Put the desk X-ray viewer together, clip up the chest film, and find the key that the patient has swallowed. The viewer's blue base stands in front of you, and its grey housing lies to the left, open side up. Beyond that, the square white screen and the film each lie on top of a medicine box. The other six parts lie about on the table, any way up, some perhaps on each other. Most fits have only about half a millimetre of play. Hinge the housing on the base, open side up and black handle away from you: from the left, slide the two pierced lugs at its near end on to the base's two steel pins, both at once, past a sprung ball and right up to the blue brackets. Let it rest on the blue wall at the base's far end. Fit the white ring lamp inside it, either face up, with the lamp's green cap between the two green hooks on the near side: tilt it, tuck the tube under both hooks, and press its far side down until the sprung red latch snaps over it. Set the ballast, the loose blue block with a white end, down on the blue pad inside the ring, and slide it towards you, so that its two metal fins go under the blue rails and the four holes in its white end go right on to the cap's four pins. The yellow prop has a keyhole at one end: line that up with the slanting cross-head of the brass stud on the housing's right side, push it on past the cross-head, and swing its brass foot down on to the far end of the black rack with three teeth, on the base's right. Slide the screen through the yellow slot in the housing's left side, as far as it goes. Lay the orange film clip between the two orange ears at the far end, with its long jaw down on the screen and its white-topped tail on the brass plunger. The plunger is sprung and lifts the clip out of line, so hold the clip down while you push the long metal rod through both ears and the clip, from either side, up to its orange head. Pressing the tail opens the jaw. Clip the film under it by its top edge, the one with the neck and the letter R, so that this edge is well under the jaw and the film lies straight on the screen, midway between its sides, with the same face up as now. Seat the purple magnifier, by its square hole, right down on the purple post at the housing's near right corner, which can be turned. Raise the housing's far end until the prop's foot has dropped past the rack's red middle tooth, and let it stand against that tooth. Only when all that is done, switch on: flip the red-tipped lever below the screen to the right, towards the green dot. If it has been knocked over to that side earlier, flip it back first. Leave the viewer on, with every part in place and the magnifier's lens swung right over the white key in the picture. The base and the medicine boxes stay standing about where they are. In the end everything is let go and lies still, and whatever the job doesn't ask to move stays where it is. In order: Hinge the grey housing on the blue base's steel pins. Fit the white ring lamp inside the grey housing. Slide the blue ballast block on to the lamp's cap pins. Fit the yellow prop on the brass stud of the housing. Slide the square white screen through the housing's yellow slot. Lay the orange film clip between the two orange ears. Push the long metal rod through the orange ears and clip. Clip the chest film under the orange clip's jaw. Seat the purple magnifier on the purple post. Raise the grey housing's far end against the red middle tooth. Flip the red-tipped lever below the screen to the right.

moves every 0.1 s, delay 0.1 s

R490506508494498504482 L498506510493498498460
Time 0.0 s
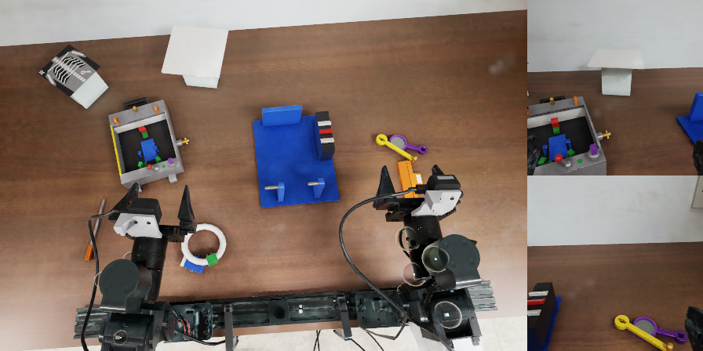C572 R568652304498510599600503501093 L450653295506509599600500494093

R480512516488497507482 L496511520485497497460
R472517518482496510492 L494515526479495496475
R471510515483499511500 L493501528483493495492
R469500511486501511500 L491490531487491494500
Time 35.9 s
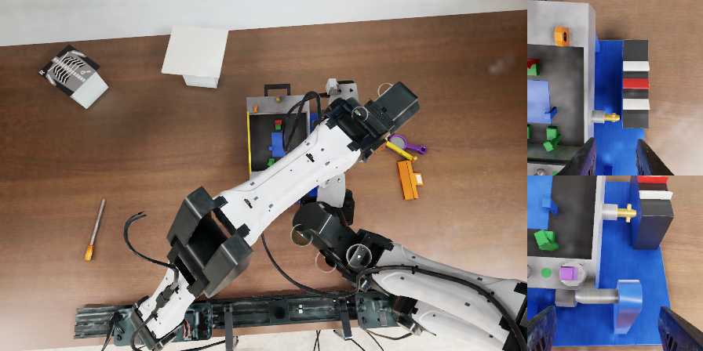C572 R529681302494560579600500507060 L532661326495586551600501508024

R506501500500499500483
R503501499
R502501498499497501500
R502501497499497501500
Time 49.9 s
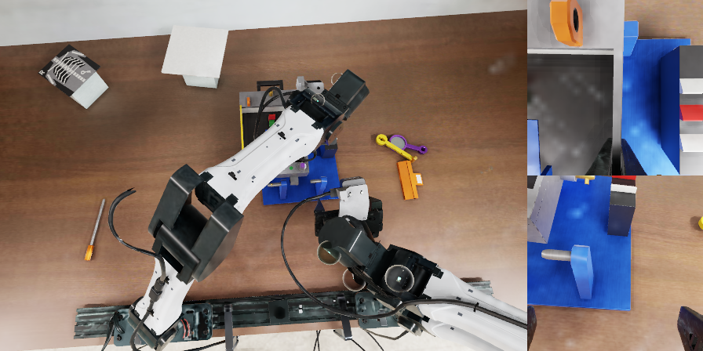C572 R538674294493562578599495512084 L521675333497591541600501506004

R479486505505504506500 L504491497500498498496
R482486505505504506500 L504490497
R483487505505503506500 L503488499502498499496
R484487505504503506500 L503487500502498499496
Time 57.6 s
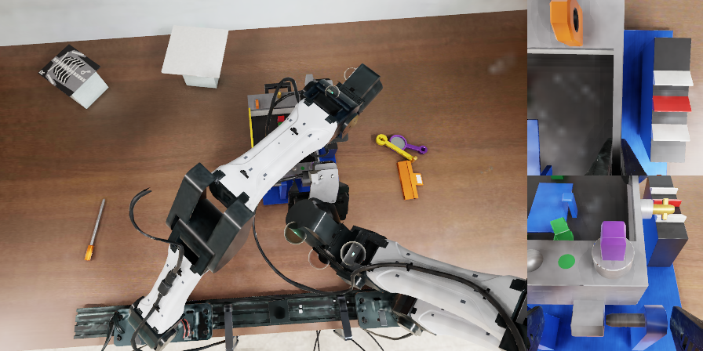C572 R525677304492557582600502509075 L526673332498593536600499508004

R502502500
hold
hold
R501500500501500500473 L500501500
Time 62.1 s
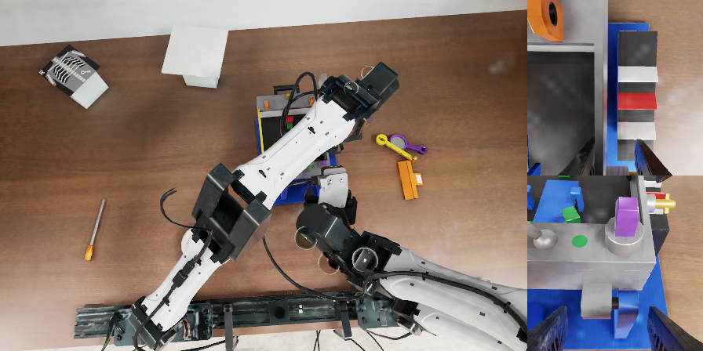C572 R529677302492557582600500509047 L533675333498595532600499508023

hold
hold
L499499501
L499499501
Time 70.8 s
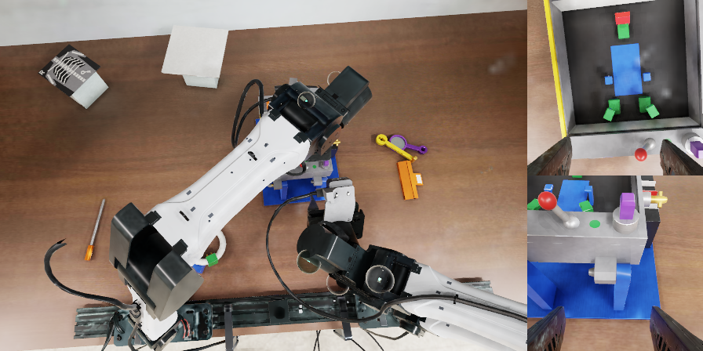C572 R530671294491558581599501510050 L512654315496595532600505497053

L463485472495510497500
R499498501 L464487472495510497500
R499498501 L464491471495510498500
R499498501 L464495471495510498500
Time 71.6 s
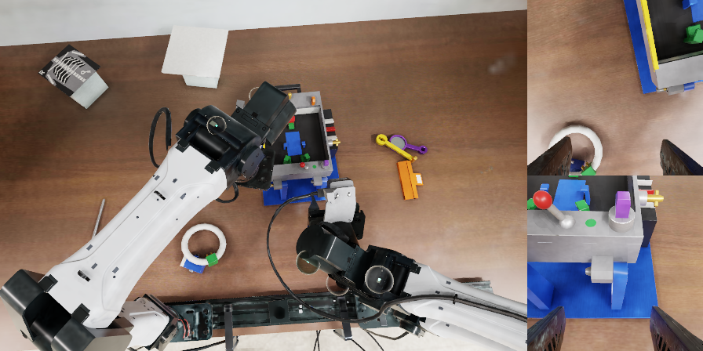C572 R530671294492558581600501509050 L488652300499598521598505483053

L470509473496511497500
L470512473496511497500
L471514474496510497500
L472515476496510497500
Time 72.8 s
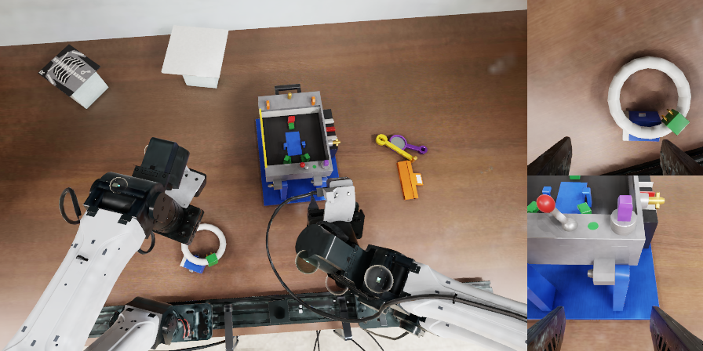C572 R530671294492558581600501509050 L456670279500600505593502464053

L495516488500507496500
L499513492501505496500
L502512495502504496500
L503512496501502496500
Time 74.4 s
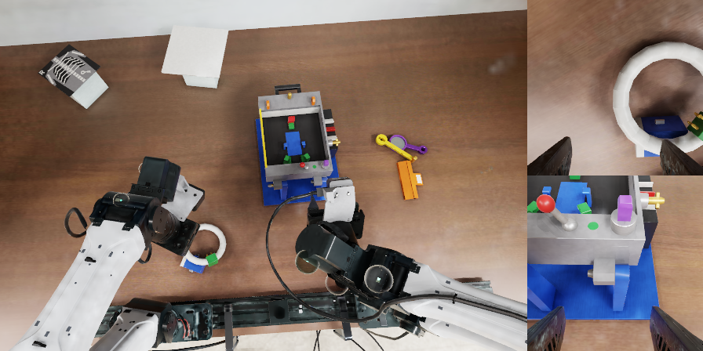C572 R530671294492558581600501509050 L453681275501600503591500458053

L502499500
hold
hold
hold
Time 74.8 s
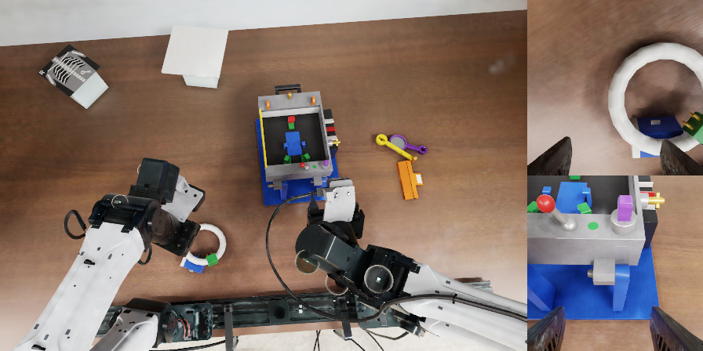C572 R530671294492558581600501509050 L454681275503600504591499458053

hold
L500509501499501502500
L501516502498501503500
L501520500496501504500
L499518498494500504500
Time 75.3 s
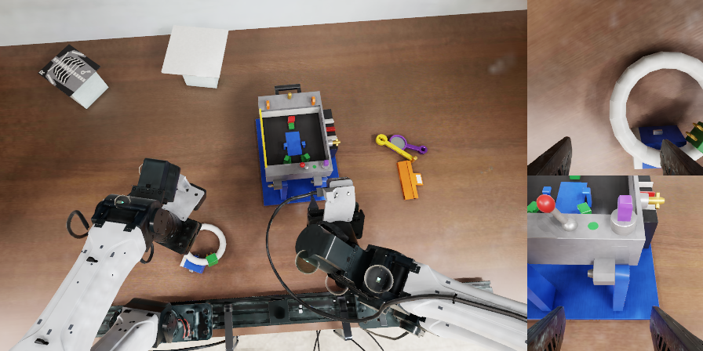C572 R530671294492558581600501509050 L454684276503600505591499458053

L499515498496500504500
L499513499497500504500
L498512498497500504500
L498512498497500504500
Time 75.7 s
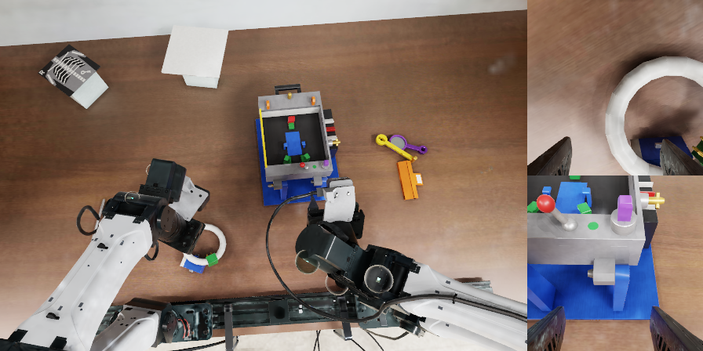C572 R530671294492558581600501509050 L455688277503600502590498457053

L497512498498499505500
L497512498498500505500
L497509497497499504500
L497506497497499504500
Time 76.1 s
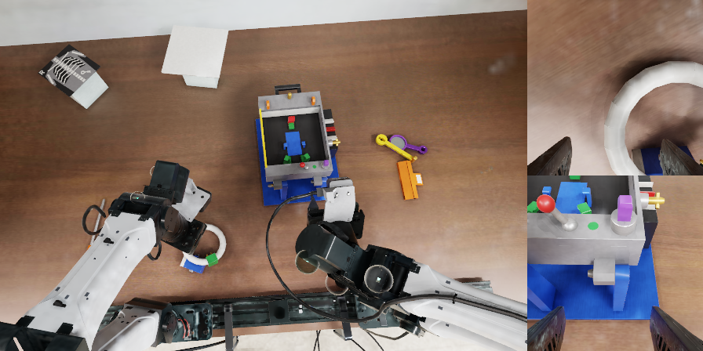C572 R530671294492558581600501509050 L455691277502600502590499457053

L497504498498499504500
L498503498498499504500
L498503498498499504500
L498503498498499503500
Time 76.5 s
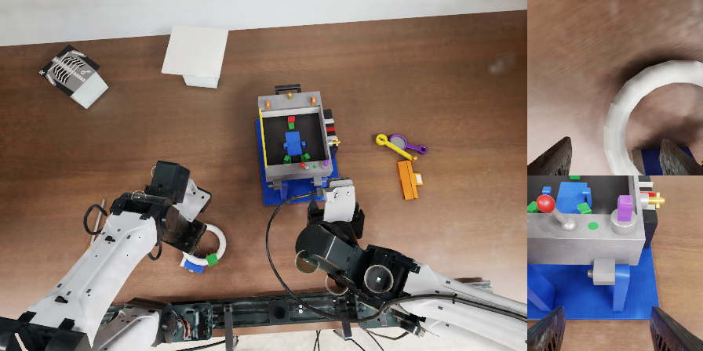C572 R530671294492558581600501509050 L455692276502600501590499457053

L497502499499499503500
L498501500
hold
hold
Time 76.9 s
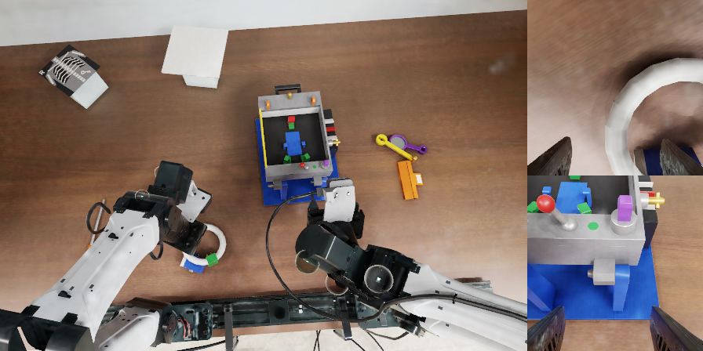C572 R530671294492558581600501509050 L454692276499600499591501458053

hold
hold
hold
L500503501
L500506500
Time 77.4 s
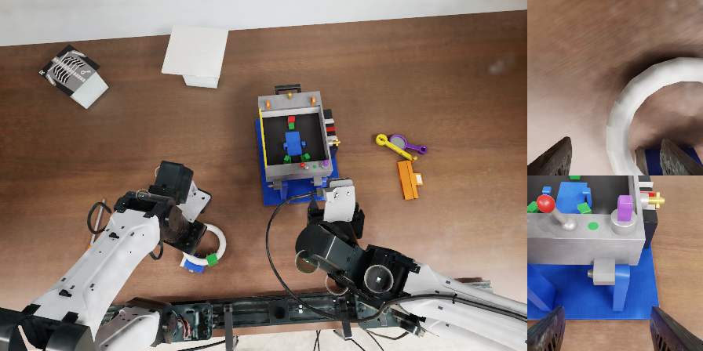C572 R530671294492558581600501509050 L454692276499600499591501458053

L500508500500501501500
L500506497
L500504497
L499502498
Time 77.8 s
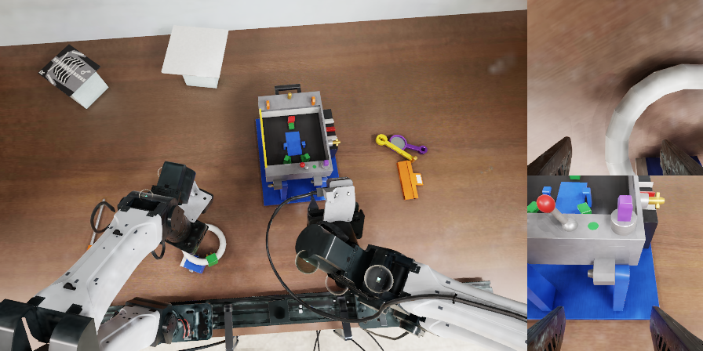C572 R530671294492558581600501509050 L454694276498600500590502457053

L499502499
L499502499
L499502499
L499501498
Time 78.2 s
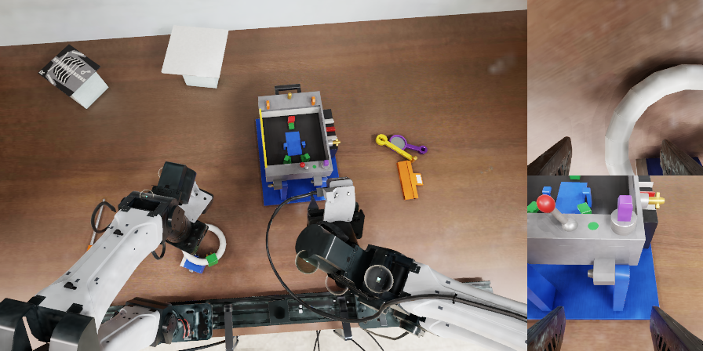C572 R530671294492558581600501509050 L454694276498600500590502457053

hold
hold
hold
hold
L500500500500500500460
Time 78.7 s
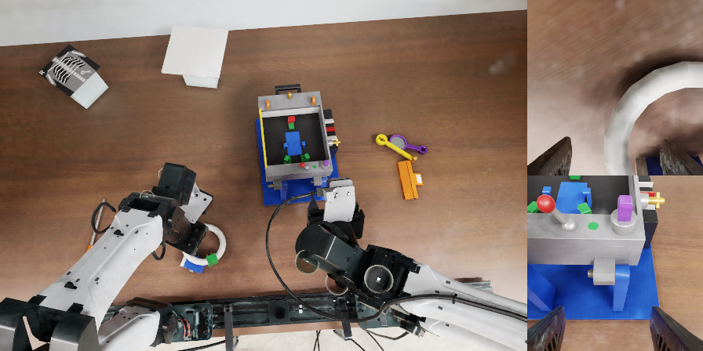C572 R530671294492558581600501509050 L454695276498600499590502457053

L500500501500500500460
L500500501500500500468
L500500500500500500484
L501500500500500500485
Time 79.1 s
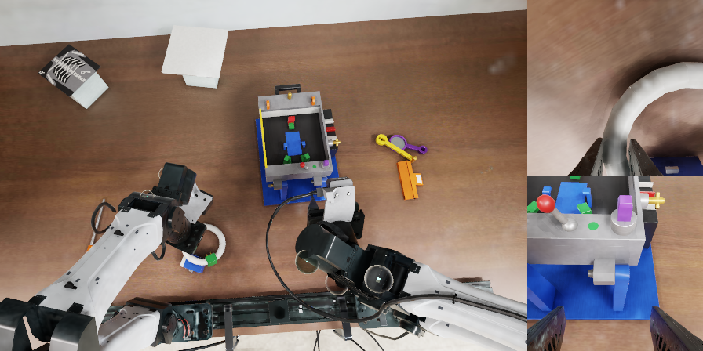C572 R530671294492558581600501509050 L454695276498600499590502457016

L501500500500500499485
L500500500
L501480506503500499490
L503460512506500499490
L504447516508500498490
L505444521511500498490
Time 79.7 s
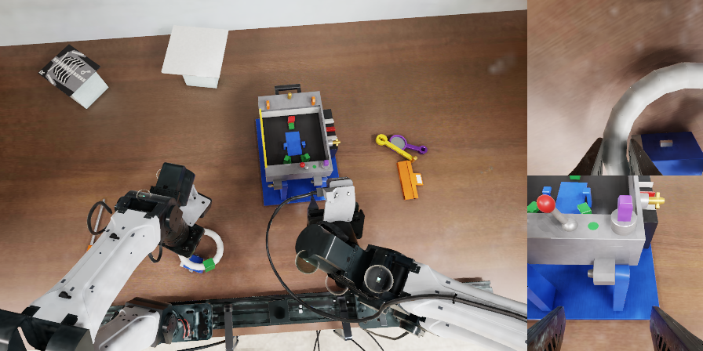C572 R530671294492558581600501509050 L454690274497600497590501457016

L503464513507500498490
L502483507503500499490
L501494503
L501497502500500500490
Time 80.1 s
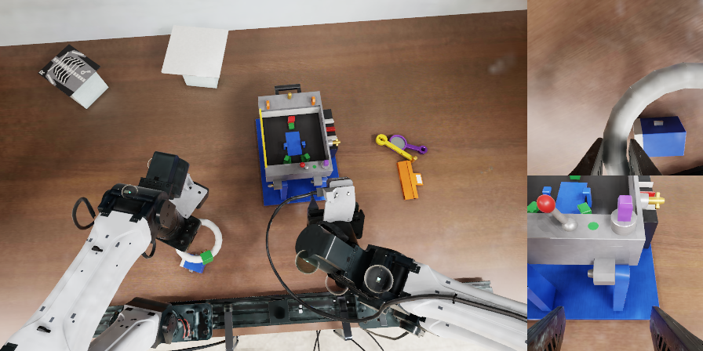C572 R530671294492558581600501509050 L454681276498600501590503457016

L501499500499500500490
L500500499
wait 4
L511484512502502500490
L522468525505505500490
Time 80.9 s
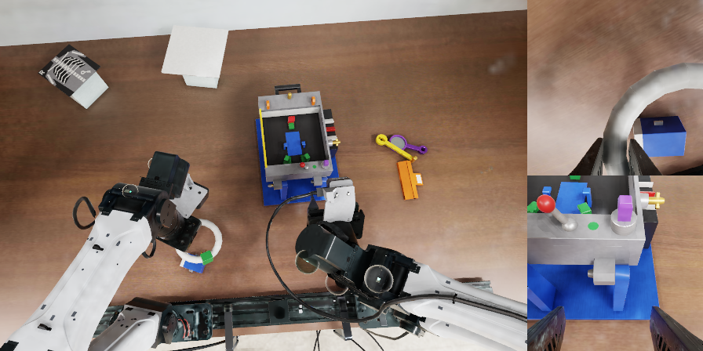C572 R530671294492558581600501509050 L454681276497600499590502456016

L531455540510507500490
L533450547513507499490
L533453545513506500490
L533455544512506500490
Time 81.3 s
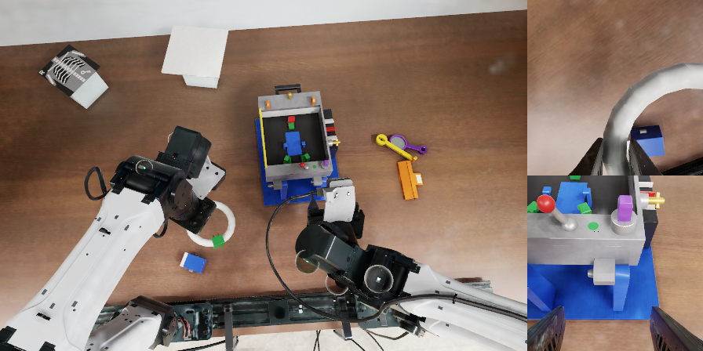C572 R530671294492558581600501509050 L463669286497600506585505448016

L535458545513507500490
L536459547513507499490
L534467543512507500490
L531474540511507500490
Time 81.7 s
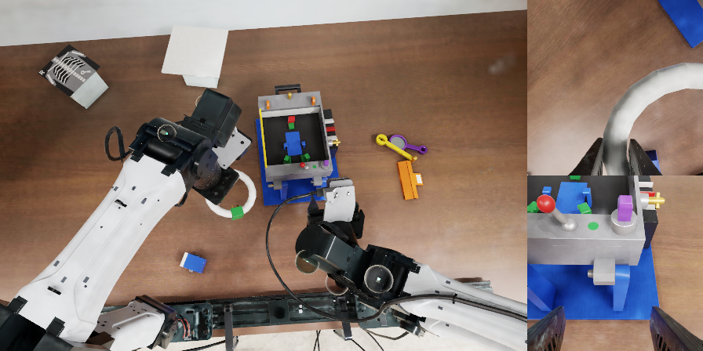C572 R530671294492558581600501509050 L475657300499598517580511441016

L528479536510507500490
L528482537511507499490
L530484539512508499490
L530486538511508499490
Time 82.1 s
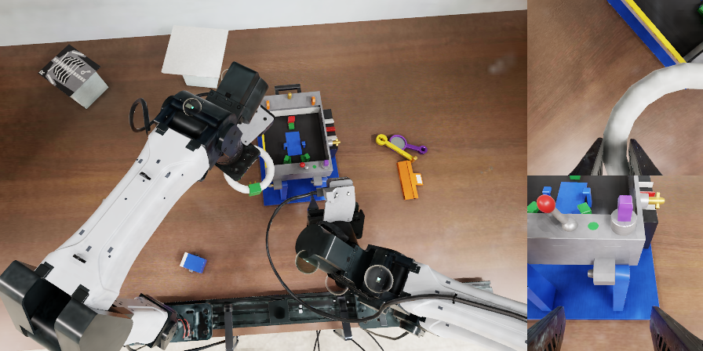C572 R530671294492558581600501509050 L484653311501597526576516438016

L531491537511509500490
L531494538512509499490
L531496537511509499490
L530499536511509500490
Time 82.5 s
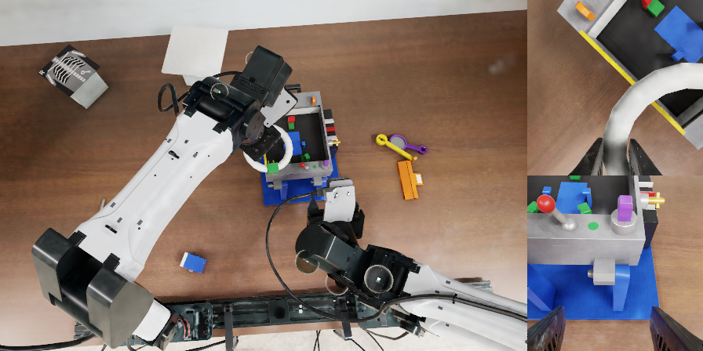C572 R530671294492558581600501509050 L494653322504594534572521434016

L530500535511508500490
L527501531510508500490
L520497524508506500490
L516498520507505499490
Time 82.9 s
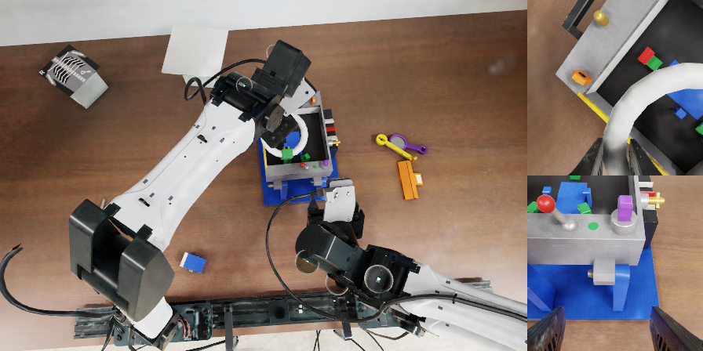C572 R530671294492558581600501509050 L502657331507591541567526431016

L516497518507504499490
L516499517506504499490
L514500514505504500490
L511496512505503499490
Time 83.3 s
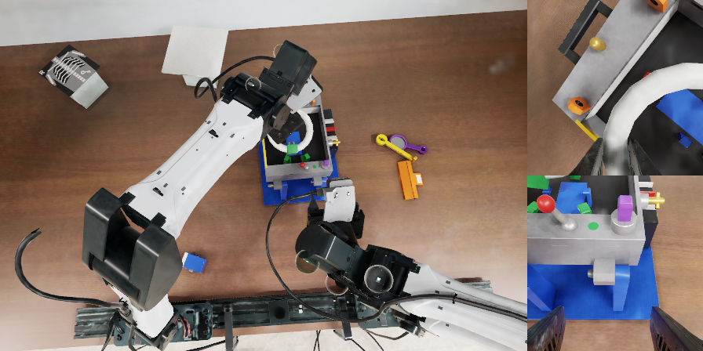C572 R530671294492558581600501509050 L505660335509589544565528429016

L509495509505503499490
L507496507504502499490
L506501505503502500490
L505504503503502500490
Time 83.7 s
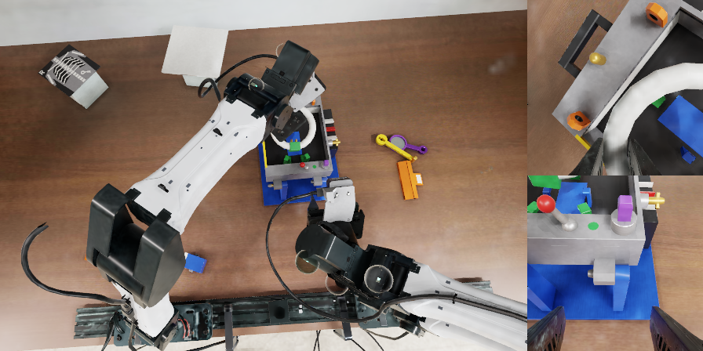C572 R530671294492558581600501509050 L507660337510588546564529429016

L504508501
L502509498
L502504499
L502500500
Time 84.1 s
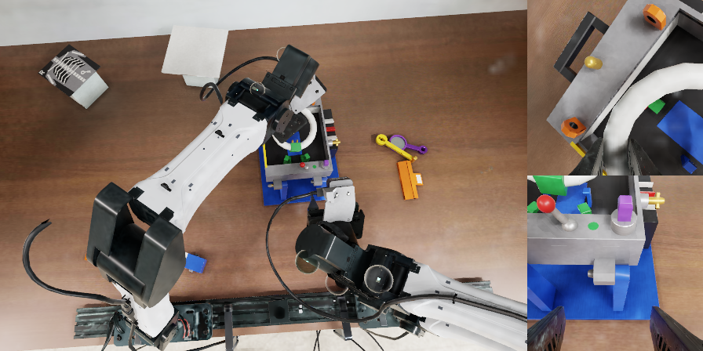C572 R530671294492558581600501509050 L507662338511588547564530429016

L502500501
L502500501
L502500501
hold
hold
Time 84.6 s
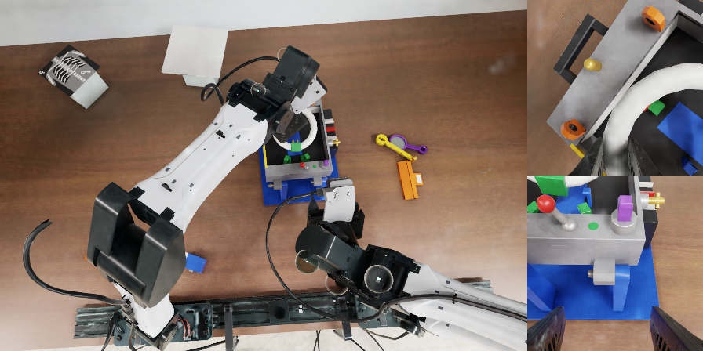C572 R530671294492558581600501509050 L508662338511587548564530429016

hold
hold
hold
L500504499
L500507499
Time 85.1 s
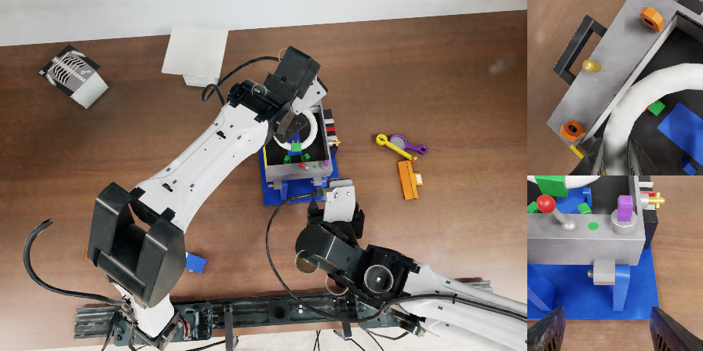C572 R530671294492558581600501509050 L508662338511587548563531429016

L500508498
L501507498
L501507498
L500508498
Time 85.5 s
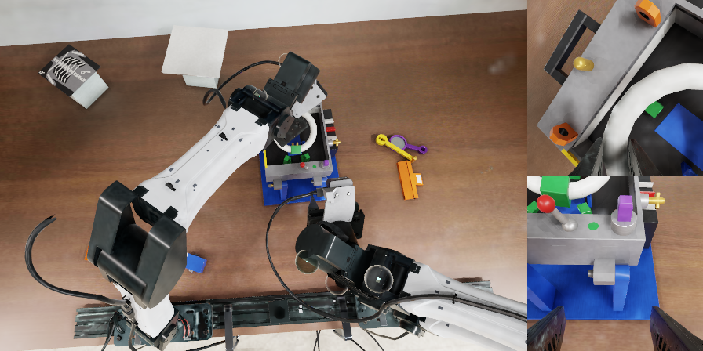C572 R530671294492558581600501509050 L508665337511587548563531429016

L500507499
L500503499
hold
hold
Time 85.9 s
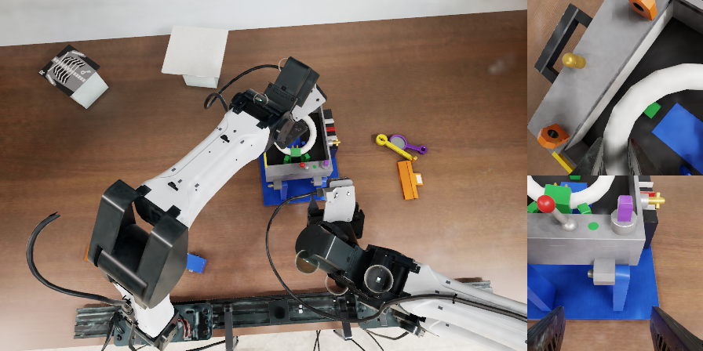C572 R530671294492558581600501509050 L508667337511587548563531429015

hold
L500503500498499500490
L500506499498498501490
L500506500
L500504500
L500502500
hold
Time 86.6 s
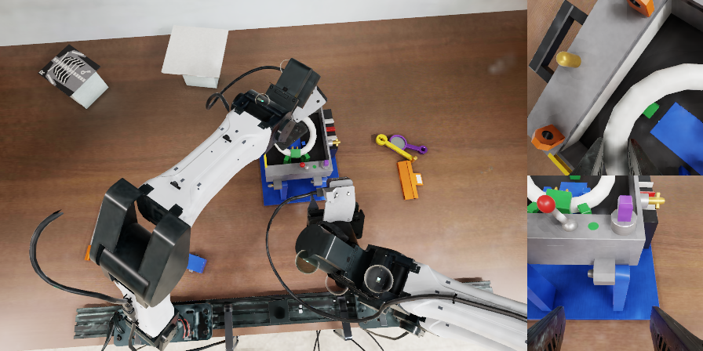C572 R530671294492558581600501509050 L508668337510587547563531429015

L500502500
L500502500
hold
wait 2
L501501501
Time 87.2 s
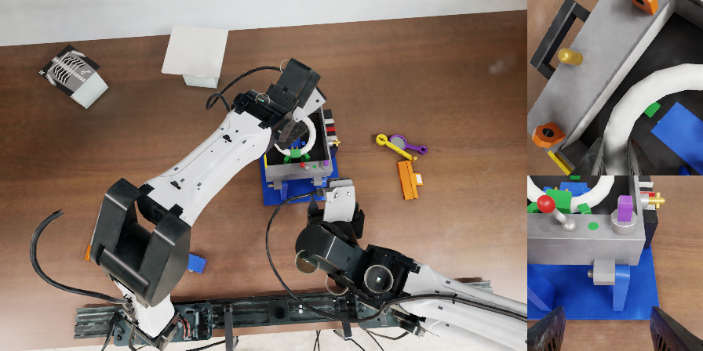C572 R530671294492558581600501509050 L508668337510588547564531430015

hold
hold
hold
hold
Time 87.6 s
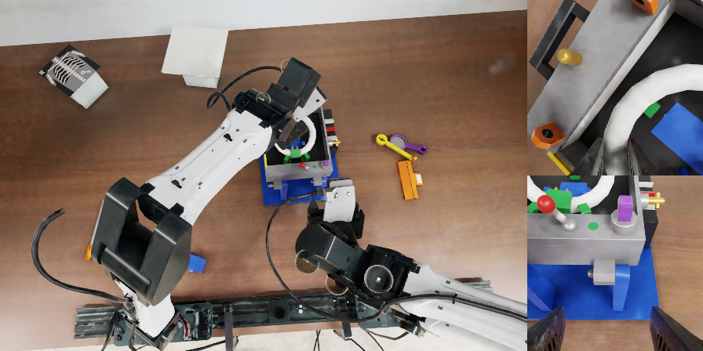C572 R530671294492558581600501509050 L508668337509588547564531429015

L503502500500500498490
L505503499500499497490
L505503499
L504503499
L502502498
L501501498
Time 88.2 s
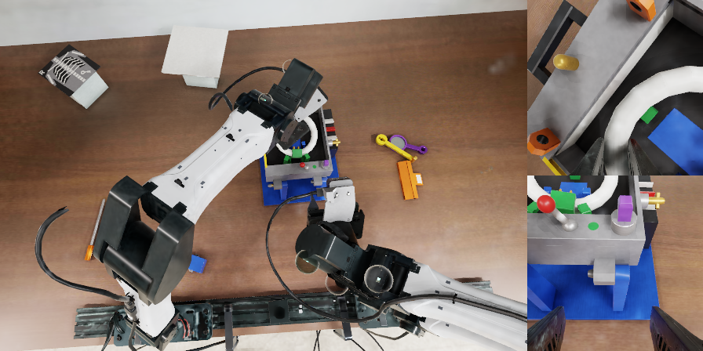C572 R530671294492558581600501509050 L509669337510588547565530430015

L500498499
L500498498
L500498499
L500498499
L500498499
L500498499
L500498499
L498501498501498496490
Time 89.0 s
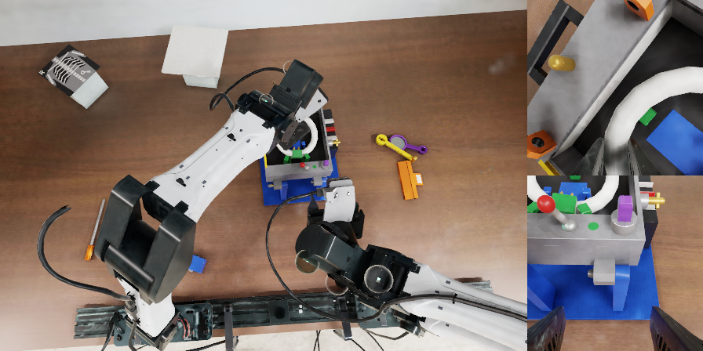C572 R530671294492558581600501509050 L509670337510588547565530430015

L497503497502497493490
L497505497501497492490
L500505497499499494490
L501505497498500497490
